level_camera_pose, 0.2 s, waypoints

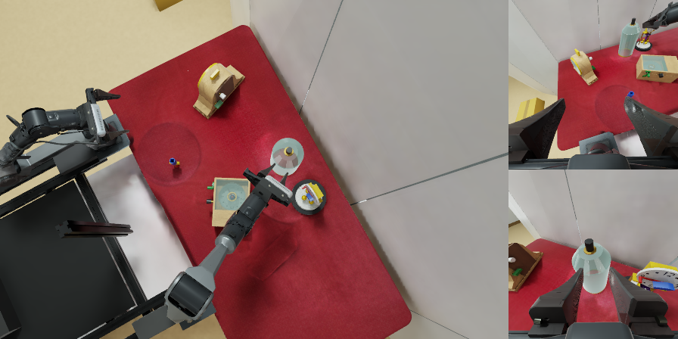R 76 1203 188, 52 44 73, 81 3 -59, 41. L -397 1133 349, 77 57 29, 26 13 -96, 100. Camera 1397, 0 99 16, 100 0 0
R519801297552544573581503441041 L401783337577557529526513404100

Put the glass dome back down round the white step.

R520796301552541575582501443042 L401783337577557528526513404100
